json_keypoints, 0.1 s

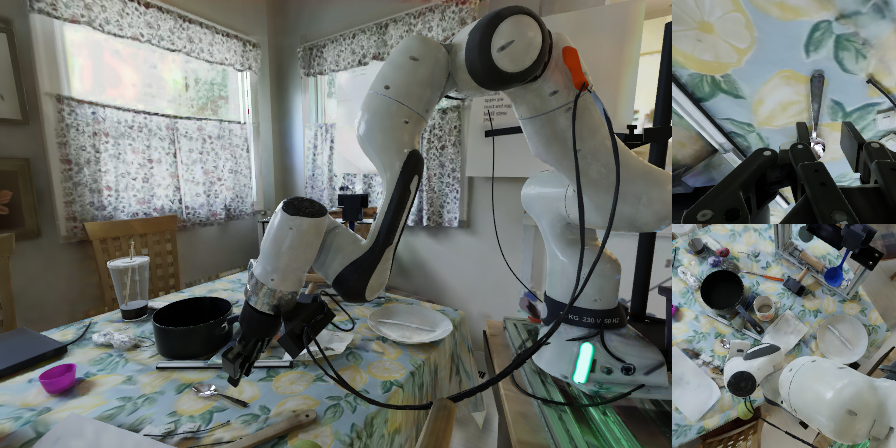R 599 244 62, 42 -3 -91, 8 100 0, 30. Camera 262 710 423, 30 -94 -16, -95 -30 -2
{"arm": {"points": [548.5, 247.8, 171.3, 596.9, 218.5, 62.5, 601.0, 268.8, 62.5]}}

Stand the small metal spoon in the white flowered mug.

{"arm": {"points": [556.5, 248.1, 153.8, 605.4, 219.6, 45.0, 608.6, 270.1, 45.0]}}
